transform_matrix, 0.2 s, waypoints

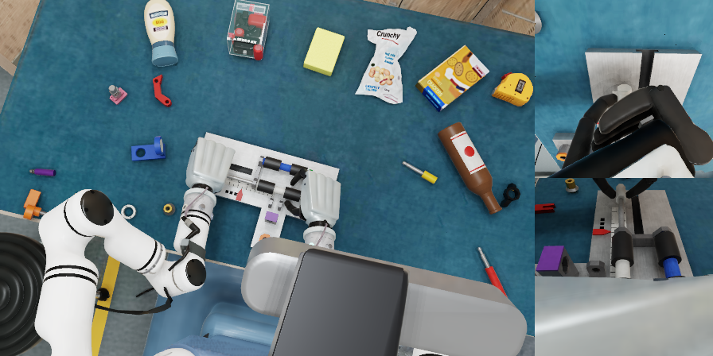R 381 -13 42, 9 76 -64, 99 -10 1, 34, tips -31 77 136, -35 126 135, -30 80 72, -46 83 67, -64 89 60. L 394 161 38, 0 -17 -98, 100 -6 1, 15, tips 33 85 131, 38 116 130, 32 81 71, 49 85 65, 65 90 57. Camera 194 1 1125, 19 4 -98, 20 -98 0
right matrix: 0.057 0.995 0.087 0.381 0.640 -0.103 0.761 -0.013 0.766 0.012 -0.643 0.042; gripper: 0.034; thumb: -0.031 0.077 0.136; index: -0.035 0.126 0.135; middle: -0.030 0.080 0.072; ring: -0.046 0.083 0.067; little: -0.064 0.089 0.060
left matrix: 0.056 0.998 -0.002 0.394 0.983 -0.055 -0.173 0.161 -0.173 0.008 -0.985 0.038; gripper: 0.015; thumb: 0.033 0.085 0.131; index: 0.038 0.116 0.130; middle: 0.032 0.081 0.071; ring: 0.049 0.085 0.065; little: 0.065 0.090 0.057

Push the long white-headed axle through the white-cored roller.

right matrix: 0.059 0.995 0.085 0.381 0.640 -0.103 0.761 -0.013 0.766 0.010 -0.643 0.042; gripper: 0.040; thumb: -0.031 0.078 0.135; index: -0.035 0.125 0.135
left matrix: 0.054 0.999 -0.002 0.393 0.983 -0.054 -0.173 0.154 -0.173 0.007 -0.985 0.037; gripper: 0.000; index: 0.038 0.115 0.130
